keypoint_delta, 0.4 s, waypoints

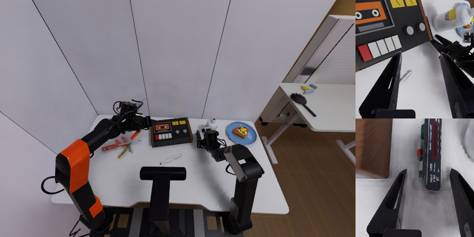R 172 790 512, -22 64 74, 98 15 17, 46. L -110 575 475, 62 57 54, 76 -62 -20, 42. Camera 815, 2 75 66, 100 -2 0

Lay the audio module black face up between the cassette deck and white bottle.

R506439480497501498506502499 L500500500503497499497503501
